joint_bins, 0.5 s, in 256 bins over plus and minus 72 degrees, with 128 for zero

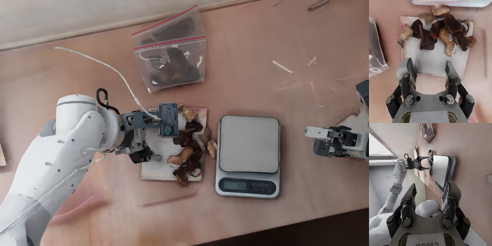R joints -102 -51 101 -94 15 2 69, 396 -252 113, 45 82 -36, -8 -37 -93, 67. L joints 33 -72 -7 -49 70 -54 1, 479 51 16, -3 -59 -81, -99 14 -6, 75. Camera 137 64 1297, 28 -6 -96, -21 -98 0

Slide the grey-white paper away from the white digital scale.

128 128 128 128 128 128 128 138 124 133 137 128 126 130 137 152
